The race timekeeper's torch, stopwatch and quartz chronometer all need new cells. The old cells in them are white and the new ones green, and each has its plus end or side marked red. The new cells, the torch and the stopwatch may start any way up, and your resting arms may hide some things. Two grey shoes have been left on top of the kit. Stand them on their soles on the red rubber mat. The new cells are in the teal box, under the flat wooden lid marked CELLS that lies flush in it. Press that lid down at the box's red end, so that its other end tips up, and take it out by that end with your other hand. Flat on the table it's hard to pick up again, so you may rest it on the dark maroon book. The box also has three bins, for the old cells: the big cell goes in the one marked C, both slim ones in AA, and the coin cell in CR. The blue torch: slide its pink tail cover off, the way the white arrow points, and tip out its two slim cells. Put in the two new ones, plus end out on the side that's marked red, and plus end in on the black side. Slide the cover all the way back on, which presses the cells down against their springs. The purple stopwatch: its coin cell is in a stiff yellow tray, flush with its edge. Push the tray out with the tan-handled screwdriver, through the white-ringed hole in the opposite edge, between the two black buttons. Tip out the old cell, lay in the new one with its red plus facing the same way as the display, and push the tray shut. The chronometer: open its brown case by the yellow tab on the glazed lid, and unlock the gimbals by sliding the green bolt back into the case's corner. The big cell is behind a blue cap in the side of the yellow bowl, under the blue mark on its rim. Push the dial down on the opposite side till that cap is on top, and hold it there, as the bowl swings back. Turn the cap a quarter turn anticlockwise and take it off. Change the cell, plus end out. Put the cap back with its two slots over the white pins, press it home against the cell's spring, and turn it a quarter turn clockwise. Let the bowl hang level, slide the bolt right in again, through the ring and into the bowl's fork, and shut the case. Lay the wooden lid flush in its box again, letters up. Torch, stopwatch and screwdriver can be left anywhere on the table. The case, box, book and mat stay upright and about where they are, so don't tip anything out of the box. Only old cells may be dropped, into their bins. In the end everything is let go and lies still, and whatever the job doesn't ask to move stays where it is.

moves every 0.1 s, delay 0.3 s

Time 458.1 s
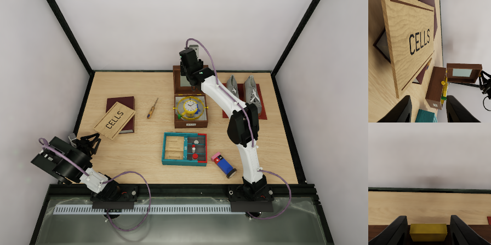C560 R509674437500549587600496502040 L400715357545530584512405528036

R500499500500500501494
R500499500500500501494
R499499500500500501494
R499499500500500500494
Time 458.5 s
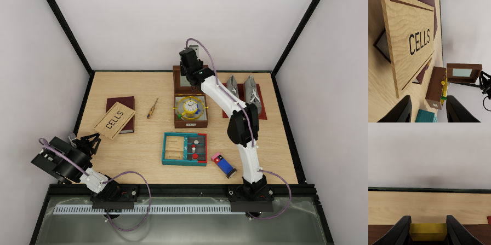C560 R509674437501549587600496502032 L400715357545530584512405528036

R499499500500500500495
R500499500500500500495
R501498485499500500507
R500498470498500500500
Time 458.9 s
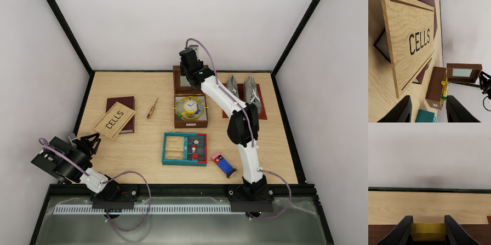C560 R509674437500549587600496502030 L400715357545530584512405528036

R502498467
R503500457495500500500
R503503452495500499500
R503505456495500498500
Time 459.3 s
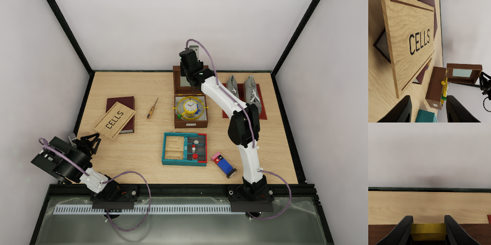C560 R509674434500549587600498501030 L400715357545530584512405528036

R503509452494500498500
R503513453494500499500
R503513458495500499500
R503518455494500498500
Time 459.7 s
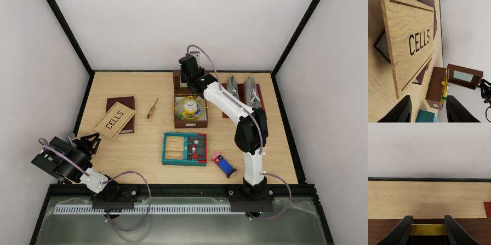C560 R509673423500552586600498502030 L400715357545530584512405528036

R502522455494500498500
R502521459494500498500
R502526457494500499500
R502530457493500498500
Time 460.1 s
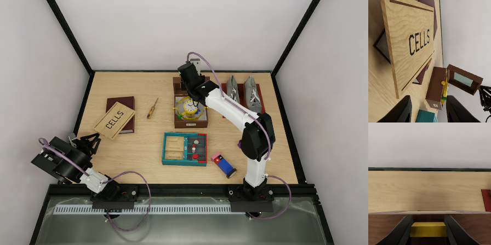C560 R509676412500554584600498501030 L400715357545530584512405528036

R502530461494499498500
R502534462494499498500
R502537463494498498500
R502543462493498497500
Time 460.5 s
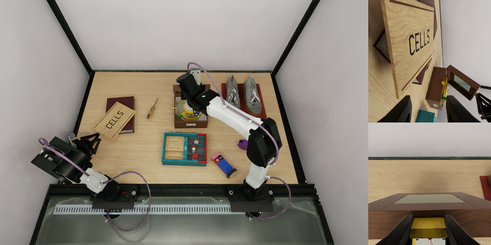C560 R510680402501557582600498500030 L400715357545530584512405528036

R502547463493498497500
R502549466493499498500
R503553468493499497500
R503556470493498497500
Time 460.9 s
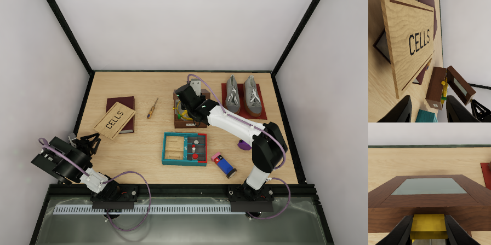C560 R510688393500558581600499500030 L400715357545530584512405528036

R503558473493498497500
R503547480493498497500
R503542485494499499500
R502540488495499499500
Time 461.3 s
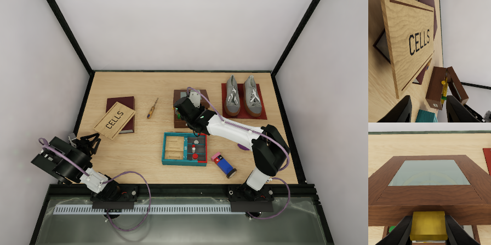C560 R509699385501561580600497501030 L400715357545530584512405528036

R502545487494499499500
R503541489494499499500
R502537491494498499500
R502534493495498499500
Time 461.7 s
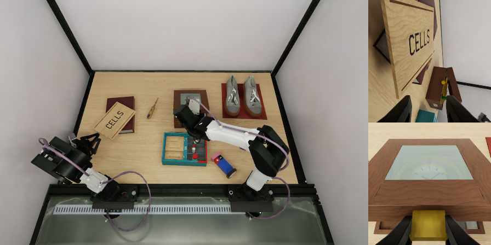C560 R509704383501561579600497501030 L400715357545530584512405528036

R502534493495498499500
R502534493495498499500
R502532493496498499500
R502530494496498499500
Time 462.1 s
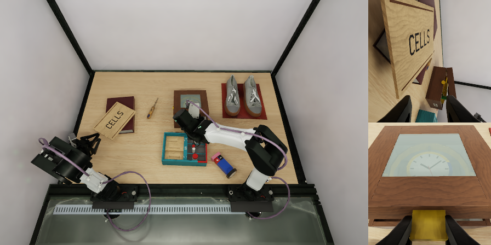C560 R509709381501563578600497501030 L400715357545530584512405528036

R502529494496498499500
R502527494496498499500
R502524495496498499500
R502521495497498499500
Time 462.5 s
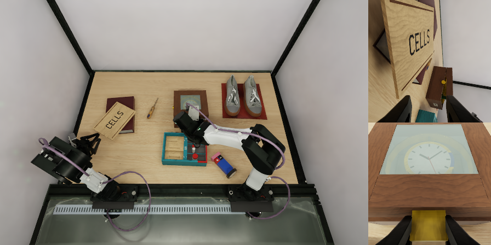C560 R509713381501563577600497501030 L400715357545530584512405528036

R502520495497498499500
R502519495497498499500
R502518495497498499500
R502516496497498499500
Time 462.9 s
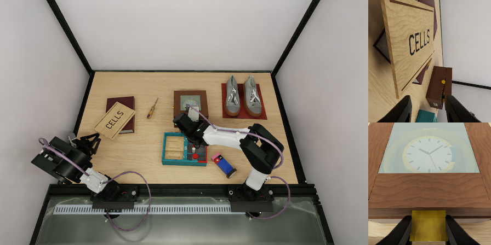C560 R509714380501564577600497501030 L400715357545530584512405528036

R502511496497499499500
R502507497497499499500
R502504497
R502503497
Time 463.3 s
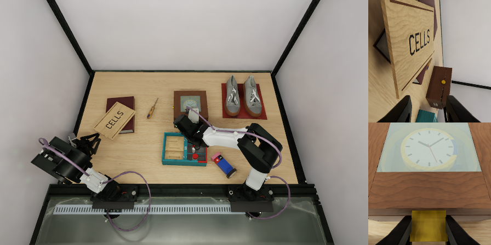C560 R509717380500564577600498502030 L400715357545530584512405528036

R503503498
R502503498
R502502498
R502502498
R502501498
R502501498
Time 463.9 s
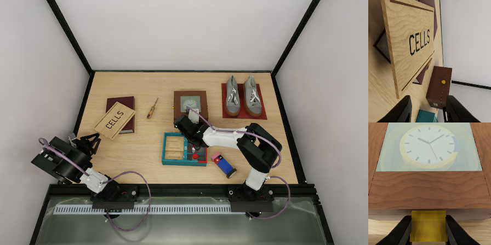C560 R510718380500565576600498502030 L400715357545530584512405528036

R502501498
R502501498
R502501498
R502501498
R502501498
R502501499
hold
R501500499500500499520
R501500499500500499520
R500497501502501500514
R496491506505501503500
